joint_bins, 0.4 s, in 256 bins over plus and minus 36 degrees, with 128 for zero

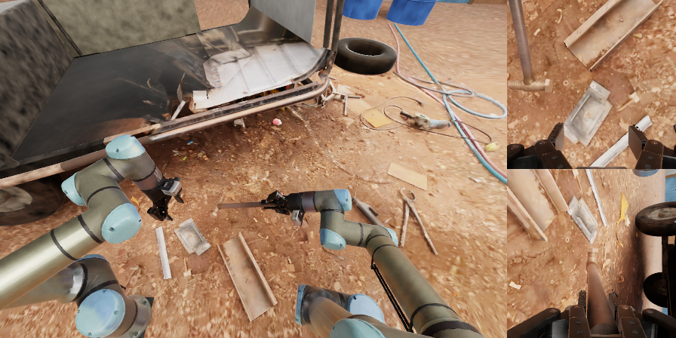R joints 79 -107 142 -134 -32 11, 375 -105 220, 23 82 -52, 15 50 85, 27. L joints 45 -116 116 -96 -99 -119, 301 231 292, -5 -18 -98, -97 26 0, 71. Camera -60 -39 972, 64 -2 -77, 1 -100 3

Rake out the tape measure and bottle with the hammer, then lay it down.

137 167 80 112 107 160 0 128 128 128 128 128 128 205
